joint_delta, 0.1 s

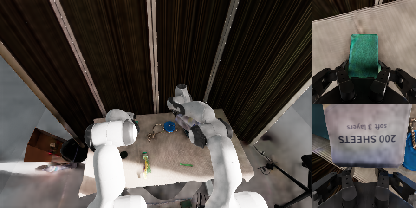R joints 8 60 3 -64 -3 124 107, 762 -121 40, 2 0 -100, -63 77 -1, 46. L joints 6 37 -7 -121 -36 179 4, 637 276 17, 37 -8 -93, -21 -98 0, 61. Camera -104 66 1131, 67 0 -74, -2 -100 -2

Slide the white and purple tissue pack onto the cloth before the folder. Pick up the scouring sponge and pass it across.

R477396494316512572513501 L488498512500501493494459
